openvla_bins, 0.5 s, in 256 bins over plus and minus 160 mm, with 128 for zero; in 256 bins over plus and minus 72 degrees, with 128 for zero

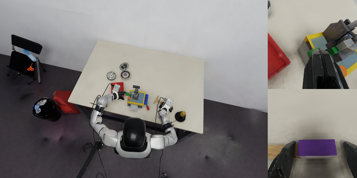R 293 136 1270, 46 -38 80, 83 50 -24, 75. L -72 26 1180, 68 -26 69, 73 33 -60, 0. Camera 1193, 2 -48 -88

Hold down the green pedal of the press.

128 128 128 128 129 129 24 128 128 128 128 128 128 0
